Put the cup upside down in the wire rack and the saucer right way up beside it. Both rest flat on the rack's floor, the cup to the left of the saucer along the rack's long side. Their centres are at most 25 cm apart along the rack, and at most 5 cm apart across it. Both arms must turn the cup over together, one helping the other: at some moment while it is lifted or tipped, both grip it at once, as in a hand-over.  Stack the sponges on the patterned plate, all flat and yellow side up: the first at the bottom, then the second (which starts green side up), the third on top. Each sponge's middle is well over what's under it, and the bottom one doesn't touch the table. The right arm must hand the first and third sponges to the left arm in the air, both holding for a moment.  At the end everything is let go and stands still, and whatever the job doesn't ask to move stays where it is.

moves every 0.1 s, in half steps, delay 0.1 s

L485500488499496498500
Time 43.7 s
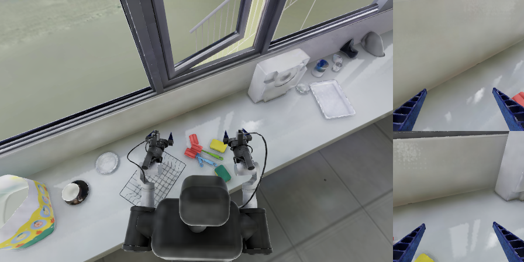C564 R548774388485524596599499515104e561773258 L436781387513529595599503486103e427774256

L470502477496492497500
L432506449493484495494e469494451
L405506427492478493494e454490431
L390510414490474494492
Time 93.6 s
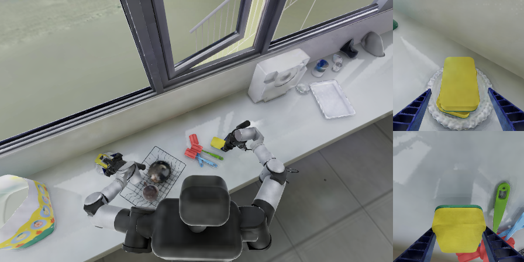C564 R533813377468594512463499407064e580728308 L343804343417544536539499592089e379737268

R495432503 L516454492
R495456503e508490498 L512472496
R497480499e504502498 L504488496
R496492500
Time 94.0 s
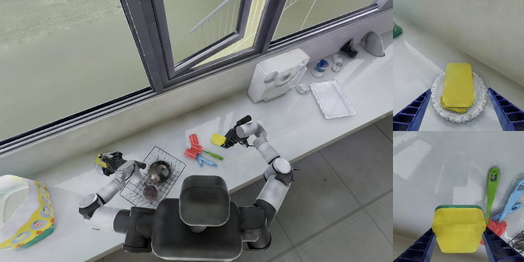C564 R533800377468594512464500407064e584723308 L346795342418544536539498592089e377733265

hold
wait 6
R489498501504494500490 L515498504499508503500
R479496502506488499490 L531494504499516507500
R450488503513476500490 L569490508496532515500
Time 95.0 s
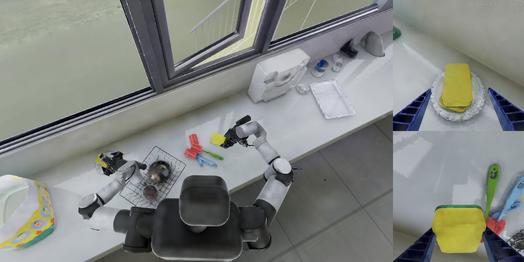C564 R531800377468594513467501406064e583723308 L348795342418542539543499590089e377733265

R428478507522464500490 L598484513493544521500
R405474507527456500490 L622484515491552522500
R399472508529452499490 L631482519492556524500
R394470508530450498490 L635482519492558524505e506520486
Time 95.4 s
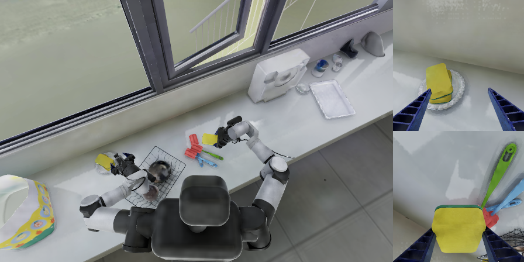C564 R515796378464591518494517402064e579723310 L368790346429531563569513571089e377734264

R397470509530450498490 L634482518492558524505e505518484
R396472507530450498490 L630484513492556524500
R399472513530452498490 L632482517492558524500
R401472512529452499490e432506516 L632478519493558526500
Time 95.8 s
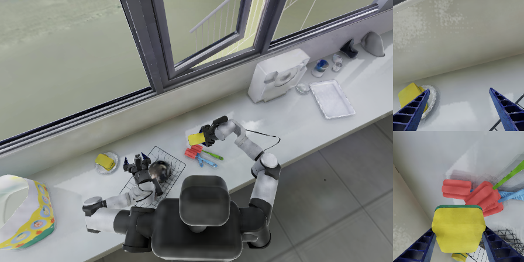C564 R490789379456587524535541416064e566724315 L400785350460524589589534530094e377736263

R401472512529454499490e427506514 L632478519493558526500
R398470511529454499490 L632478519493558526505e496488511
R399468513529454499490 L630474518495558525505e496484513
R410470512525458501490 L620474516496554522500
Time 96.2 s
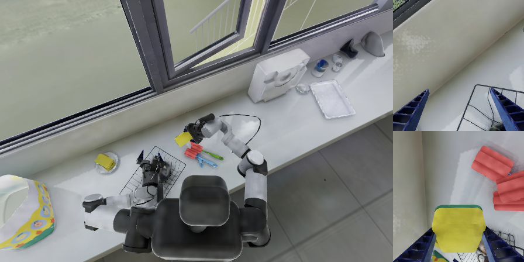C564 R471785380449582524560554441064e553723317 L424781354492524597586551494097e377733265

R421474513522464500490 L613476515495550521500
R447482511515476499490 L581482511496534515500
R468488507509486500490 L551486508498522510500
R490496507504496500490 L524496504499510503500
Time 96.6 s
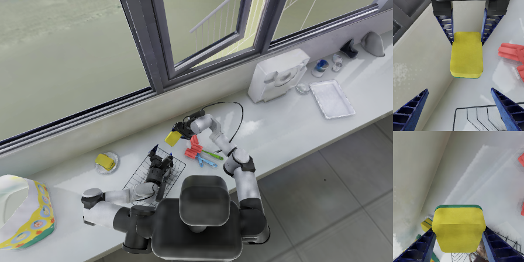C564 R456780382443579522571561466064e538720318 L443777356517529594572562468098e377729270

R497496504 L508496503
R500498504
R503498505
R502498504
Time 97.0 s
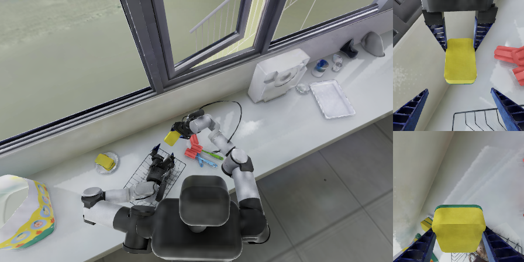C564 R455780382443579523572561467064e536719317 L445777356520529594571562466098e377729271

hold
hold
R502498504
R502498504
R502498504
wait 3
L504508521500502500500
L507514541499504498500
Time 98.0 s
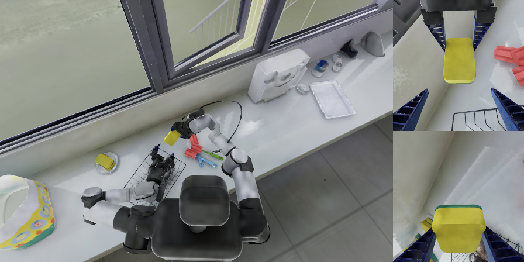C564 R455780382443579523572562467064e536719317 L446777357520529594571562466098e377729272

L510518564
L512520577504502498500
L510514564
L505512547
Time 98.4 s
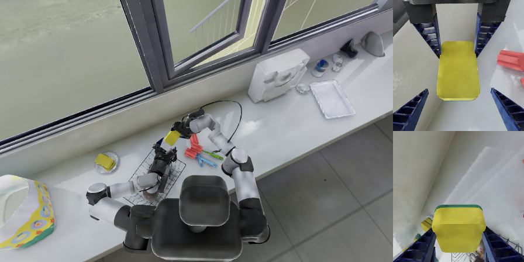C564 R455780382443579523572562467064e536719317 L448782371523528593571561465098e381733278

L506506526500500500460
L502500513500500500460
L500498504500500500461
L501498502500500500480
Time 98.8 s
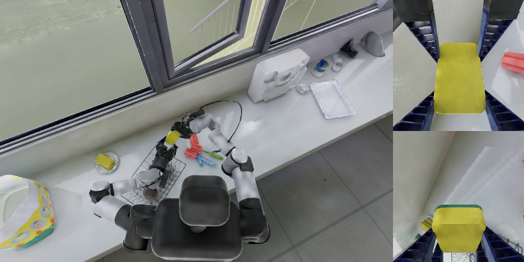C564 R455780382443579523572562467064e536719317 L449783374523528593571561465066e383734280

L500498500500500500481
L500498500500500500482
R502500499500500500536 L498498501500500500482
R502498499500500500536
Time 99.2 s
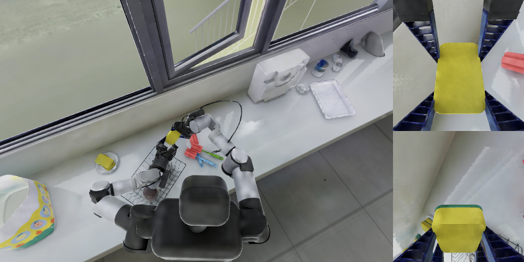C564 R455780382443579523572562467068e536719318 L449783374523528593571561464065e383734280

R514482493500500500527
R527466487500500500508
R554448482e586478511 L482498496500492496490
R574434478e599472506 L463498489500482491490
